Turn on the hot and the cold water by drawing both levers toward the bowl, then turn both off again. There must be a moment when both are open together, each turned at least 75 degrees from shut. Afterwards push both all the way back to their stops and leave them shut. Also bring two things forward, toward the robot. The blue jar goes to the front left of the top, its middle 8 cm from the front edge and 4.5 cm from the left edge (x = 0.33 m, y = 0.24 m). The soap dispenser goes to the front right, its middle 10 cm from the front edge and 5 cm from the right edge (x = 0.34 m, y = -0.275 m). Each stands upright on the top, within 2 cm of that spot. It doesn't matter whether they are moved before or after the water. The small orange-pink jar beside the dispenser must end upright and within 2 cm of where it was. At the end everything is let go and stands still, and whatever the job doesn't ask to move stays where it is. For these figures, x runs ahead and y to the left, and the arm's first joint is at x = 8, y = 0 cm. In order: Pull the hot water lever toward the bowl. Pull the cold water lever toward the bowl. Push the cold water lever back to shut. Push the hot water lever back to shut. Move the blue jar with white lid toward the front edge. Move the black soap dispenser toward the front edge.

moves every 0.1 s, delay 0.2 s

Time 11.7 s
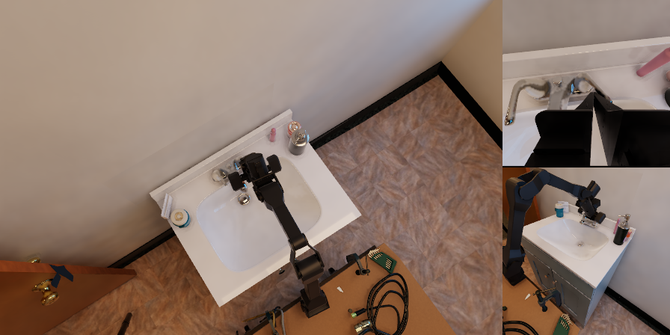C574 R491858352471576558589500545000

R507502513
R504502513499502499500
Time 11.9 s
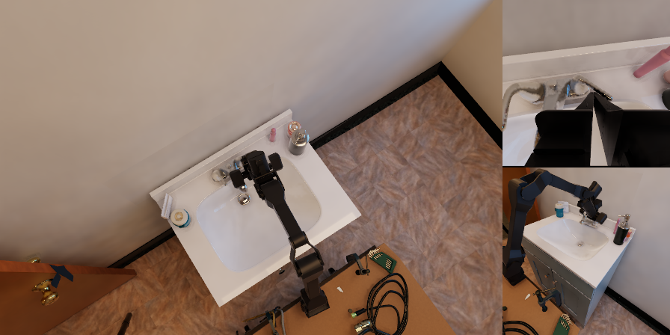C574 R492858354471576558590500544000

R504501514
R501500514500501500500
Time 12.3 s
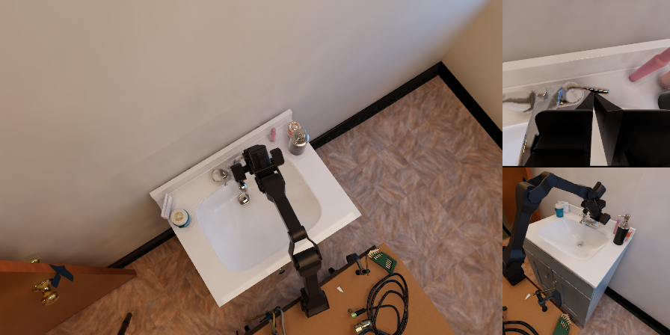C574 R494858359473577558591500542000

R498500507
R498499504
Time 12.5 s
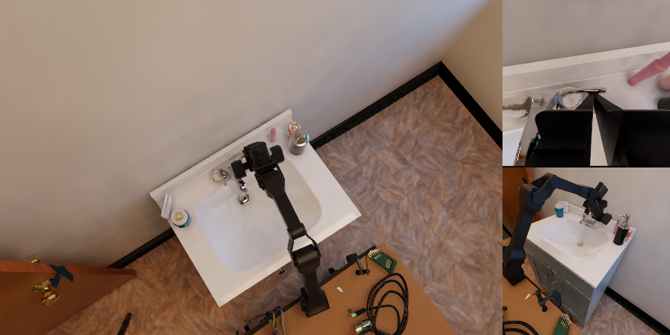C574 R493858362473577558591500542000

R499499502
R502499498
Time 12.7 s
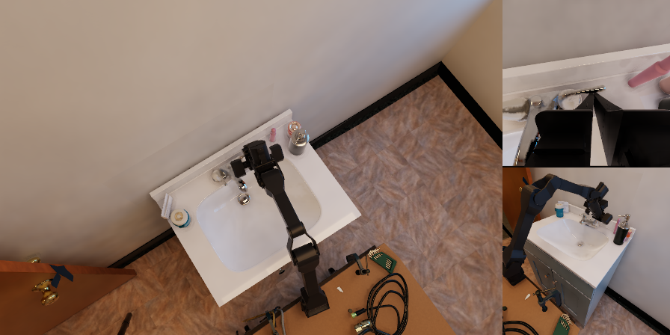C574 R493858362474577558591500542000

R503498494
R504498494
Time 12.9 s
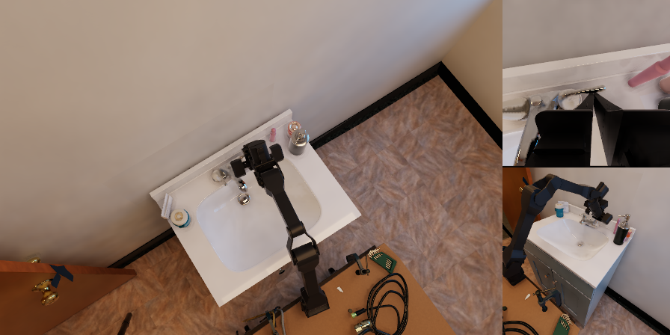C574 R493858362473577558591500542000

R504494494
R504490494
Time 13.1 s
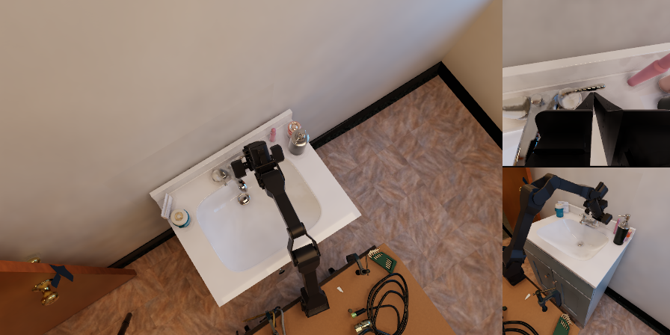C574 R494858361473577558591500541000

R503486494
R502485495
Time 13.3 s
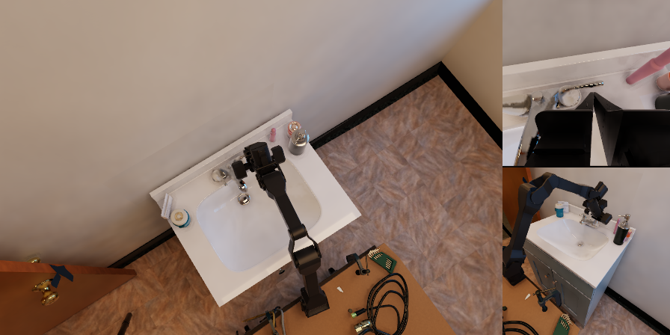C574 R495856359474577558591500541000

R502487496
R502487496
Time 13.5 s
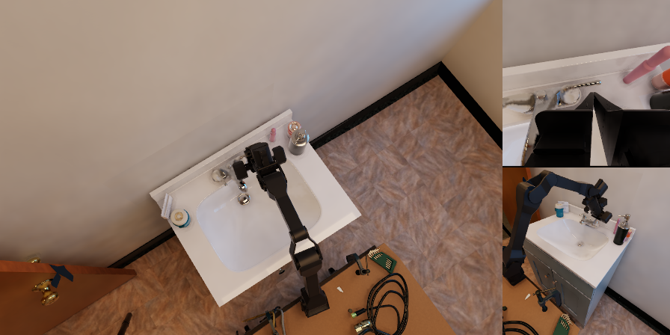C574 R495854359474577558591500541000

R501491498
R501497500
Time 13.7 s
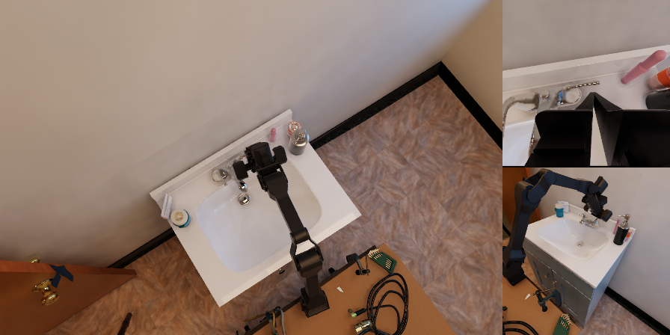C574 R495851358474577558591500541000

hold
hold
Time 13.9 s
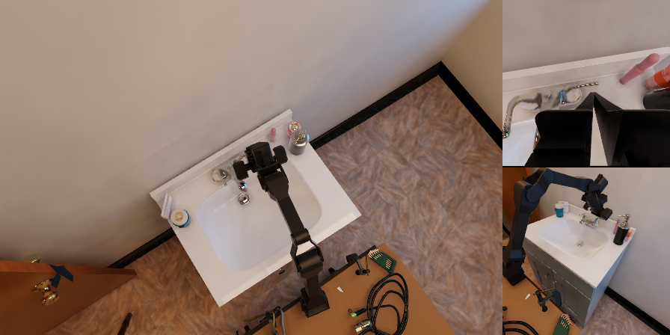C574 R495850358474577558591500541000

hold
R483499488500497500500
R450500461500488500500
R425502437500480500500
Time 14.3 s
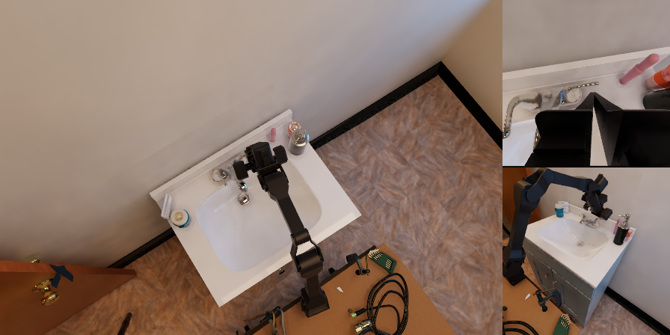C574 R494850357473577558591500542000

R438502442499482500500
R472501471500492500500
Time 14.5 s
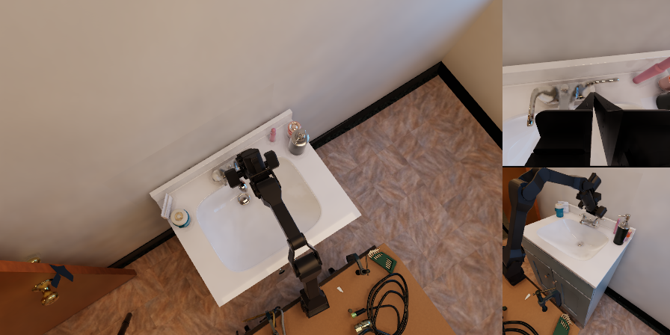C574 R479850344465577554584500554000

R496499495
R502501501
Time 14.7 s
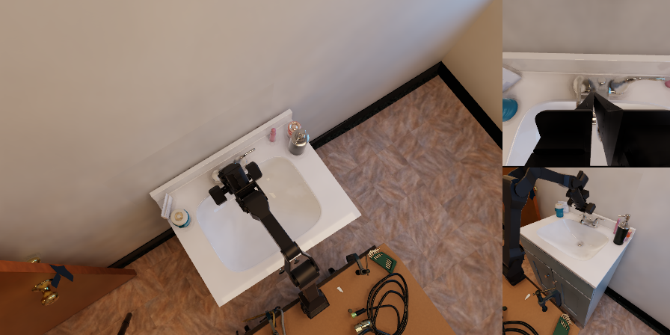C574 R472850336461577551579500561000

hold
hold
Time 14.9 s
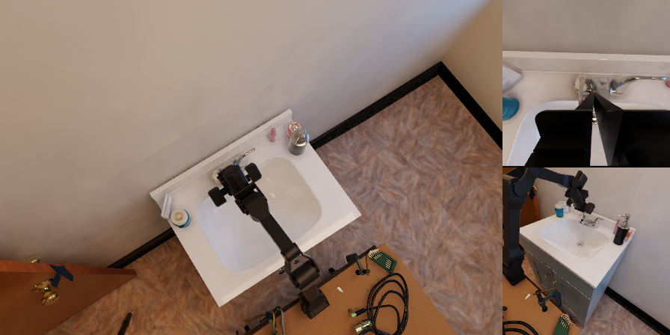C574 R472850336462577552580500560000

hold
R499505501
R499510502
R499515503
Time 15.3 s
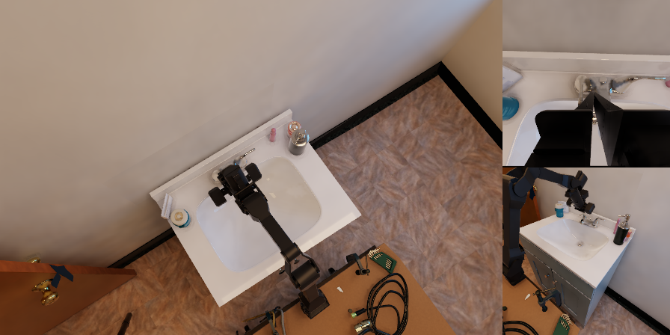C574 R472850336461576552580500560000

R499516503
R496513500
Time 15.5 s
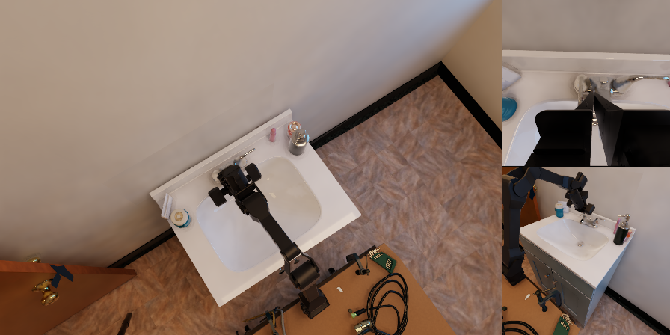C574 R472853337461576552580500560000

R494510497499499500500
R491507494499497500500
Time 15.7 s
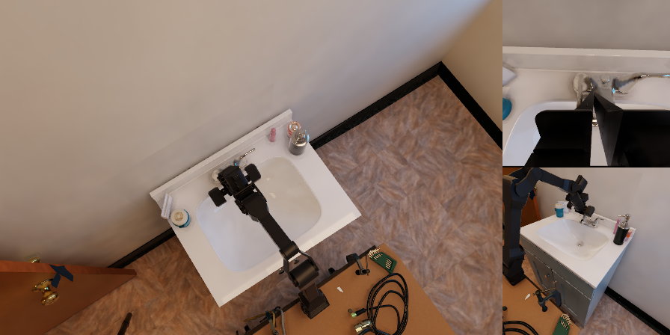C574 R472856337461576552580500560000

R490505492500497500500
R488503492500497500500
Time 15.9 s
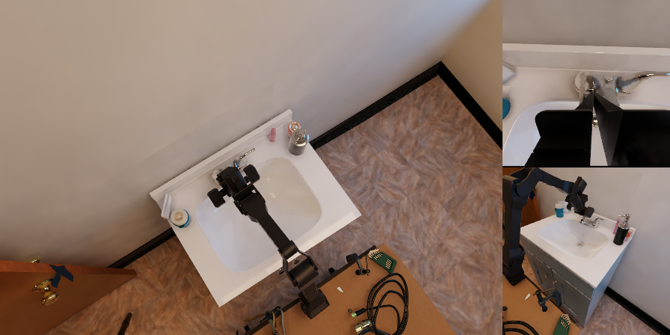C574 R470857336461577551579500561000

R487503492500497500500
R486502494500497499500
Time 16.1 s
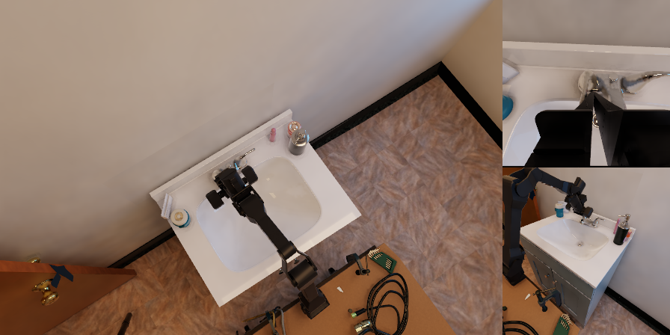C574 R468857334460576551578500563000

R486503494499497499500
R486502496499497500500
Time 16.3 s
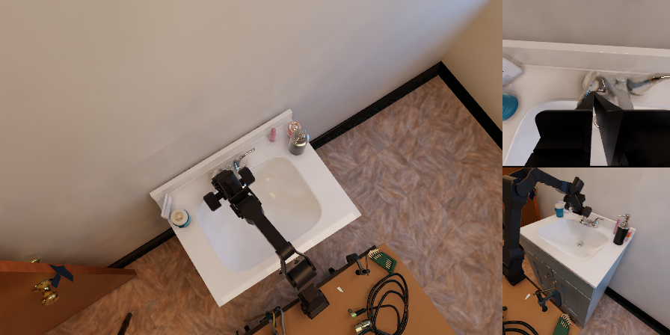C574 R465857333459576550577499564000

R485503498
R484502500500497500500
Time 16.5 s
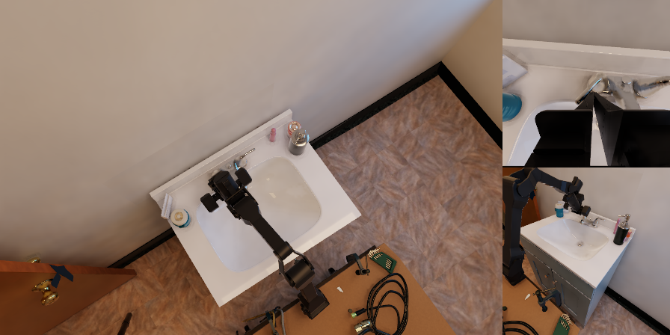C574 R463858332458577549576499566000

R486501502
R486501504
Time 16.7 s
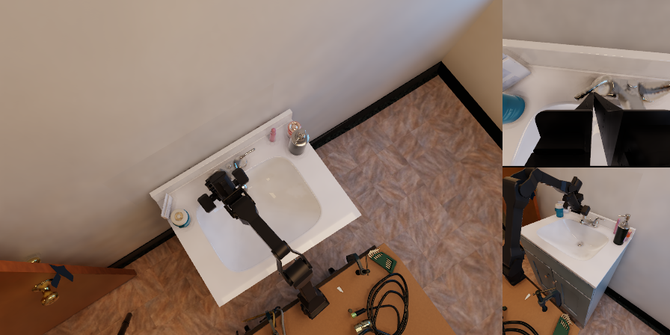C574 R460858332457577548575499567000

R486500505500498500500
R490501505
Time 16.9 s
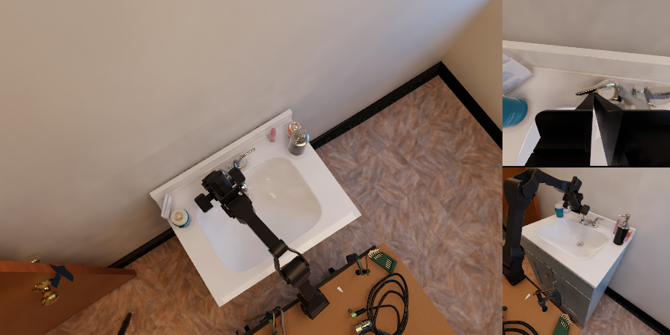C574 R457858333457577548574499568000

R494501504
R497500503
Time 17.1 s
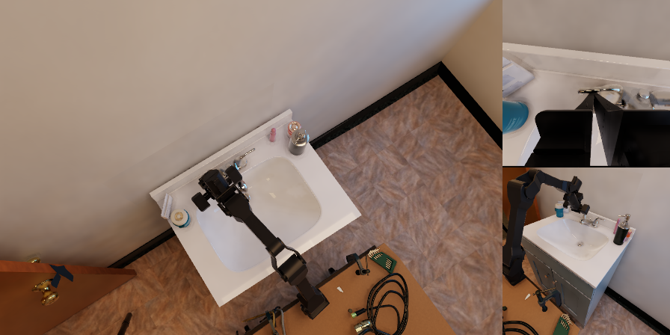C574 R455859334457577547573499568000

R498499503
R503499497500500500540
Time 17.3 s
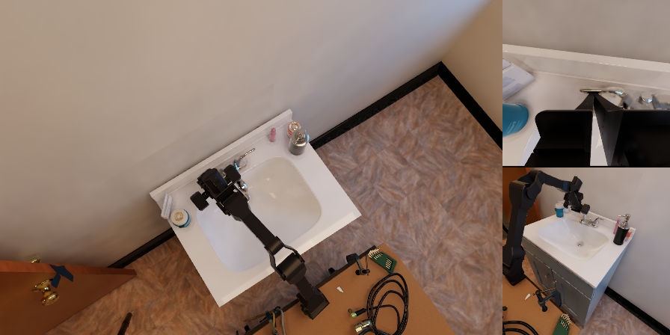C574 R454859334457577547573499568000

R505498493500500500540
R504498494500500501540
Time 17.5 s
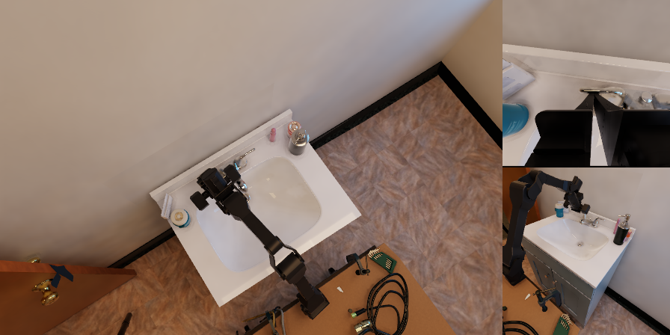C574 R454858334457577547573499568009

R504495495500500500540
R504492494500500500538
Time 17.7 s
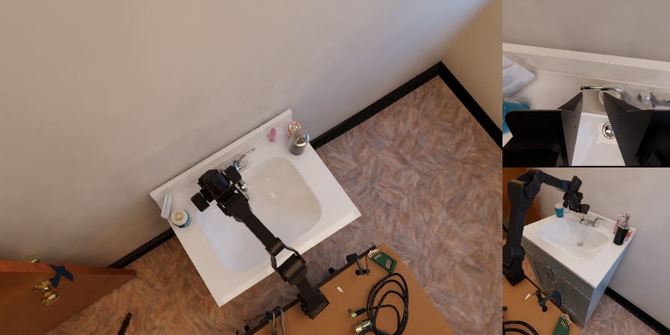C574 R455858333456577547573500569048

R504488494500500500526
R503487494500499500505
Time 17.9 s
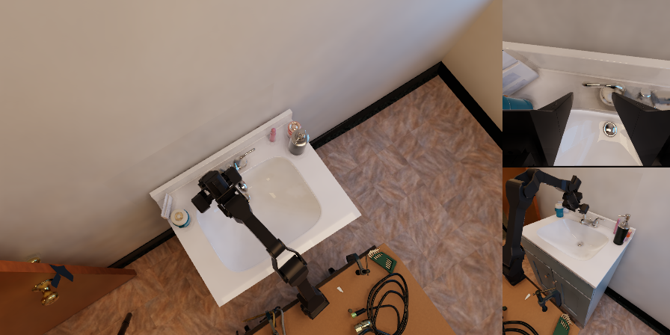C574 R456856331456577547572500569081

R502487495
R502486495
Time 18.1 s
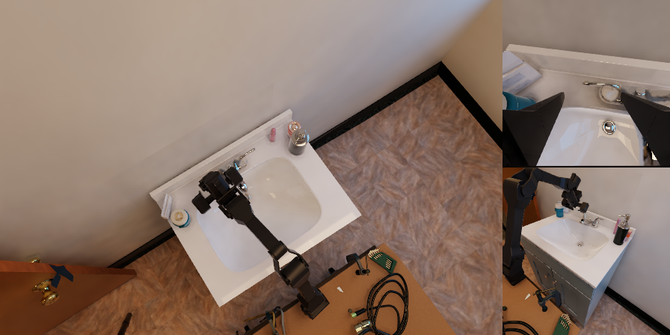C574 R457854330456577547572500569087

R502487495
R502487495
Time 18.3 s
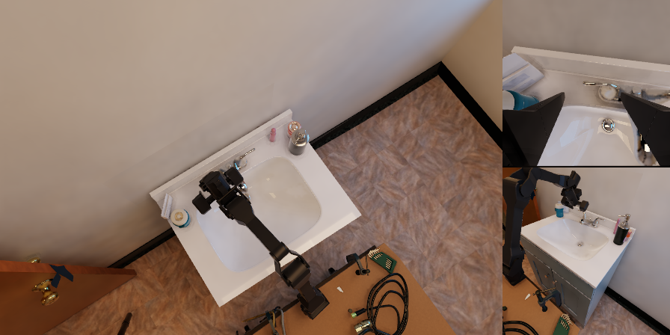C574 R457851329456577546572500569086

R502492498
R500497499
